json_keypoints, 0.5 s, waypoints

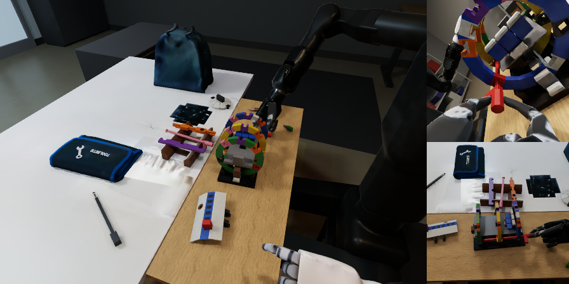R 397 -73 70, -29 94 -19, 67 5 -74, 14, tips 9 95 175, 10 130 186, -6 89 119, -24 94 123, -44 99 121. L 299 366 146, 79 -36 -49, 61 39 69, 25, tips -13 102 175, -12 150 179, 3 103 116, 23 104 115, 41 111 118. Camera 312 608 570, 28 -72 -63, -93 -36 0
{"right": {"points": [431.5, -185.1, 92.7, 385.6, -73.4, 82.2, 408.1, -71.6, 57.3], "thumb": [9.2, 94.6, 175.2], "index": [9.6, 129.9, 186.1], "middle": [-5.8, 89.1, 118.7], "ring": [-24.1, 94.1, 123.4], "little": [-43.8, 98.6, 121.4]}, "left": {"points": [204.1, 409.2, 205.2, 312.8, 374.7, 161.7, 285.7, 357.3, 130.8], "thumb": [-13.4, 102.3, 175.4], "index": [-12.2, 150.5, 179.0], "middle": [3.4, 103.4, 116.2], "ring": [22.6, 103.8, 115.3], "little": [40.6, 111.5, 117.8]}}

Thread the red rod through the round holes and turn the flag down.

{"right": {"points": [431.2, -171.8, 92.8, 389.1, -60.0, 78.3, 402.5, -58.6, 63.6], "thumb": [9.3, 94.4, 175.3], "ring": [-24.1, 94.1, 123.3]}, "left": {"points": [204.3, 409.1, 205.4, 313.8, 375.2, 162.7, 284.7, 356.5, 129.7], "thumb": [-13.4, 102.8, 175.3], "index": [-12.2, 149.8, 178.9]}}
